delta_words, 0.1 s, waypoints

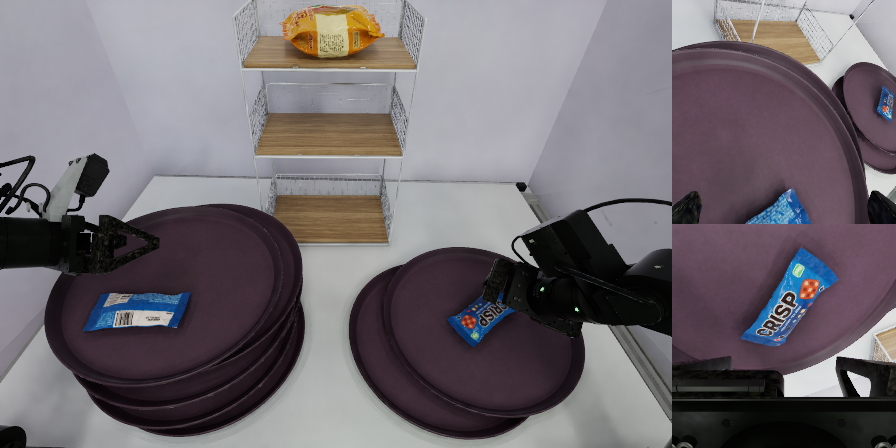R 301 463 345, 0 80 60, -92 -24 31, 95. L -282 339 343, 59 55 58, 81 -40 -44, 95. Camera 589, 1 66 75, 100 -1 0

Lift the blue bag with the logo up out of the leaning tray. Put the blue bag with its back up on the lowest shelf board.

R left 12 down 10 away 12 tipaway 3 cw 16 tipright 7 L left 12 down 24 near 24 tipaway 7 cw 23 tipleft 8
